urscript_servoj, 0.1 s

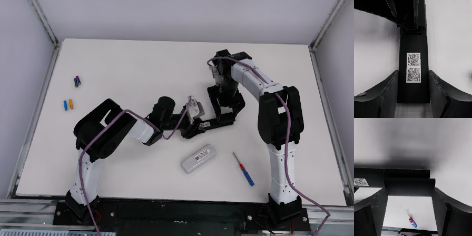R joints 21 127 105 -69 -2 6, 362 -161 42, -2 2 -100, 26 -97 -3, 62. L joints -40 121 53 47 34 12, 327 -71 19, 24 -92 -31, -97 -26 0, 40. Camera -163 6 945, 49 1 -87, 2 -100 0
servoj([0.3637, 2.2219, 1.8339, -1.1988, -0.0307, 0.0997]) # right
rq_move(84) # right
servoj([-0.6900, 2.1105, 0.9175, 0.8143, 0.5978, 0.2164]) # left
rq_move(144) # left

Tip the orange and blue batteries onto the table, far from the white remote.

rq_move(114) # right
servoj([-0.6911, 2.1086, 0.9178, 0.7995, 0.5917, 0.2175]) # left
rq_move(187) # left
